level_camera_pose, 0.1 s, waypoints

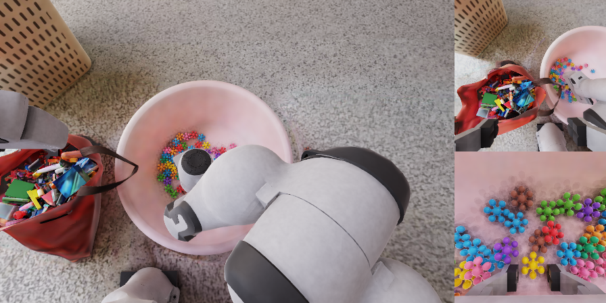R -106 857 119, -12 99 -8, -50 1 87, 32. L -354 430 133, -2 100 -1, 100 2 1, 77. Camera 871, 0 96 27, 100 0 0
R473714280488599492450501587032 L412607283498600499600502501077

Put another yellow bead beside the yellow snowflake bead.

R474713280488599492450500587024 L411607283498600499600502500077
